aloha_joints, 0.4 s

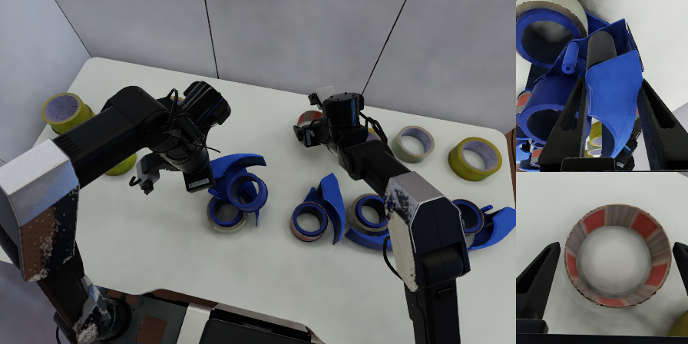R joints 30 140 -109 8 0 0, 530 -30 49, 67 38 -65, 49 -87 0, 92. L joints -28 110 -102 67 0 -146, 311 164 131, 19 -13 -97, 88 47 11, 39. Camera 77 8 690, 41 10 -91, 23 -97 0
[-0.497, 1.922, -1.784, 1.175, 0.005, -2.552, 0.40, 0.517, 2.439, -1.905, 0.141, 0.005, 0.009, 0.94]

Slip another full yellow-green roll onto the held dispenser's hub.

[-0.497, 1.922, -1.784, 1.175, 0.005, -2.552, 0.00, 0.468, 2.334, -1.875, 0.229, -0.009, 0.026, 0.95]
